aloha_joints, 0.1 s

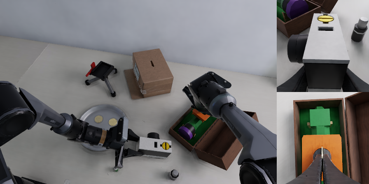R joints 17 108 -78 -26 54 71, 405 -206 123, 35 -24 -90, -55 -83 1, 1. L joints -34 113 -32 54 -52 -15, 234 -10 50, 18 -85 -49, -98 -21 0, 42. Camera 1 -67 688, 58 15 -80, 25 -97 0
[-0.587, 1.978, -0.564, 0.946, -0.912, -0.261, 0.42, 0.298, 1.883, -1.359, -0.457, 0.951, 1.243, 0.01]

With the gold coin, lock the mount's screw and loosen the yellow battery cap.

[-0.587, 1.978, -0.564, 0.946, -0.912, -0.261, 0.00, 0.302, 1.849, -1.356, -0.442, 0.963, 1.185, 0.00]
